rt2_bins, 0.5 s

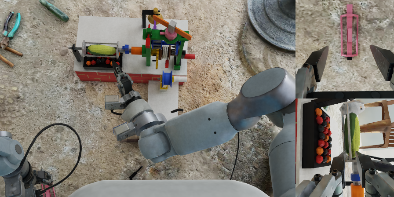R 478 115 217, 88 42 -22, 25 -1 97, 17. L 105 355 83, -26 -7 -96, -27 96 0, 63. Camera 104 12 1201, 26 0 -97, -1 -100 0

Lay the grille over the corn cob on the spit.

0 128 128 128 128 128 128 214 126 128 127 128 128 128 94
